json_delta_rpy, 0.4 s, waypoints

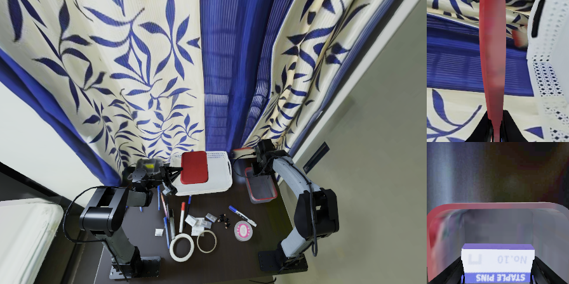R 375 -267 116, 28 2 -96, 9 -100 0, 51. L 376 134 162, 41 -91 -1, -2 0 -100, 9. Camera -47 -14 901, 63 -2 -78, -4 -100 0

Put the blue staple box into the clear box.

{"right": {"position": {"x": -6.4, "y": -1.8, "z": -75.2}, "rotation": {"roll": -0.1, "pitch": 2.1, "yaw": 1.1}, "grip": 0.33}, "left": {"position": {"x": 0.4, "y": 0.5, "z": 0.0}, "rotation": {"roll": 0.1, "pitch": -0.3, "yaw": 0.4}, "grip": 0.00}}
